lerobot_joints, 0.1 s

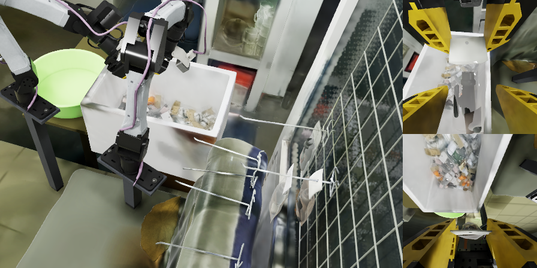R joints 16 105 92 -82 -19 78, 294 -87 488, -16 29 -94, -90 -44 2, 52. L joints -34 77 44 -14 23 21, 258 -24 470, 31 -67 -67, -90 -43 1, 79. Camera -490 -666 1300, 59 28 -76, 54 -83 12
{"right_j1.pos": 15.6, "right_j2.pos": 104.8, "right_j3.pos": 91.8, "right_j4.pos": -81.8, "right_j5.pos": -19.3, "right_j6.pos": 78.3, "right_grip.pos": 55, "left_j1.pos": -33.5, "left_j2.pos": 76.6, "left_j3.pos": 44.0, "left_j4.pos": -14.0, "left_j5.pos": 22.6, "left_j6.pos": 21.4, "left_grip.pos": 83}

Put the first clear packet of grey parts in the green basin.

{"right_j1.pos": 15.6, "right_j2.pos": 104.8, "right_j3.pos": 91.8, "right_j4.pos": -81.7, "right_j5.pos": -19.3, "right_j6.pos": 78.3, "right_grip.pos": 49, "left_j1.pos": -34.1, "left_j2.pos": 77.8, "left_j3.pos": 42.9, "left_j4.pos": -11.8, "left_j5.pos": 20.9, "left_j6.pos": 20.1, "left_grip.pos": 78}
